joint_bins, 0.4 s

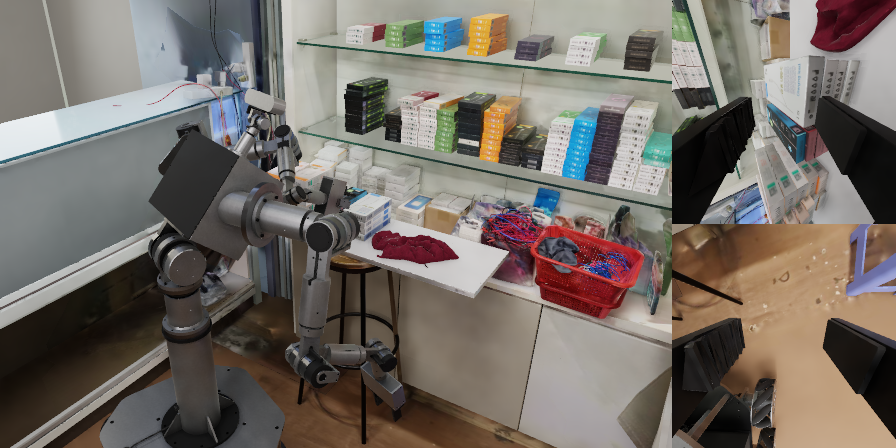R joints 119 -89 -60 -79 12 52 -10, 491 -394 -365, 26 3 -97, 2 -100 -2, 72. L joints -57 106 27 -85 -67 112 -49, 643 17 152, 85 28 -44, -42 -13 -90, 55. Base. Camera -417 -1339 928, 53 72 -44, 80 -60 0

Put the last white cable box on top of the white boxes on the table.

128 128 128 128 128 128 128 254 131 131 120 131 133 139 130 191 128 128 128
